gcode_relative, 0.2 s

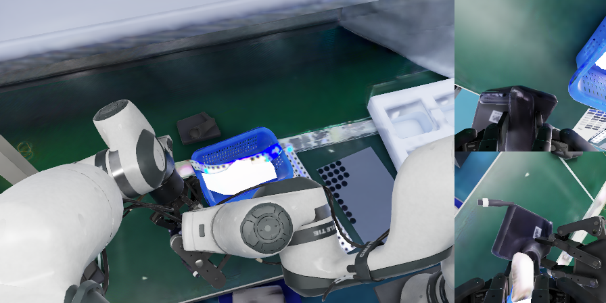R 287 113 207, 34 20 -92, 76 52 39, 27. L 333 143 151, -38 -24 -89, 53 -85 0, 37. Camera 37 141 1045, 44 -13 -89, -29 -96 0

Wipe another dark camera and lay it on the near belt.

T1 G91 G1 X-1.5 Y-0.4 Z1.6 A0.0 B-0.1 C0.0 S0.0
T2 G91 G1 X-0.2 Y-0.1 Z-0.1 A0.0 B0.0 C0.0 S0.0
